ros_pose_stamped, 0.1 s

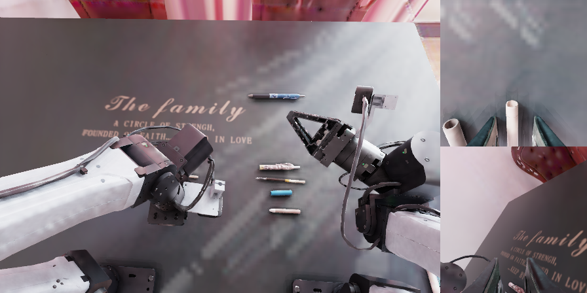R 295 -118 174, 61 79 -1, 51 -41 -75, 21. L 162 108 13, 0 1 -100, -100 -1 0, 28. Camera 59 -11 557, 41 6 -91, 7 -100 -3
right_pose: {position: {x: 0.2952, y: -0.1180, z: 0.1743}, orientation: {x: -0.711, y: -0.021, z: -0.447, w: 0.542}}
right_gripper: {position: 0.0211}
left_pose: {position: {x: 0.1615, y: 0.1077, z: 0.0131}, orientation: {x: -0.712, y: 0.702, z: 0.004, w: 0.002}}
left_gripper: {position: 0.0280}

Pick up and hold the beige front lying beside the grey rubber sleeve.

right_pose: {position: {x: 0.2952, y: -0.1180, z: 0.1743}, orientation: {x: -0.711, y: -0.021, z: -0.446, w: 0.543}}
right_gripper: {position: 0.0219}
left_pose: {position: {x: 0.1613, y: 0.1084, z: 0.0091}, orientation: {x: -0.712, y: 0.702, z: 0.001, w: 0.003}}
left_gripper: {position: 0.0248}
